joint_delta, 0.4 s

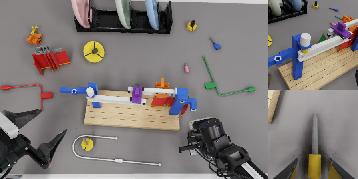R joints 21 50 18 -29 2 10, 193 -244 17, 43 9 -90, 20 -98 0, 29. L joints -10 23 47 -48 30 6, 169 188 274, 70 -60 -38, -61 -78 11, 85. Camera -5 9 853, 42 -4 -91, 0 -100 4

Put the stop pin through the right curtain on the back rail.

R500501500500500500471 L500500500500500500501
